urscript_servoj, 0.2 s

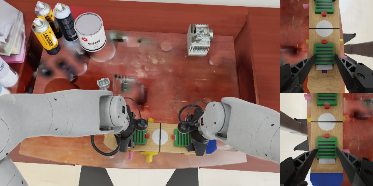R joints -116 68 94 -127 80 4 29, 301 -159 99, 0 24 -97, 100 0 0, 59. L joints 128 76 -120 -123 -100 18 -19, 301 19 100, 0 -27 -96, -100 -1 0, 60. Camera 103 -12 972, 38 2 -93, 6 -100 0
servoj([-2.0240, 1.1872, 1.6464, -2.2169, 1.3893, 0.0638, 0.5006]) # right
rq_move(71) # right
servoj([2.2324, 1.3276, -2.0879, -2.1412, -1.7531, 0.3083, -0.3394]) # left
rq_move(70) # left

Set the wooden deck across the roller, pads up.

servoj([-2.0418, 1.2006, 1.6818, -2.2167, 1.4149, 0.0765, 0.4887]) # right
rq_move(198) # right
servoj([2.2242, 1.3124, -2.0604, -2.1507, -1.7272, 0.3027, -0.3502]) # left
rq_move(197) # left
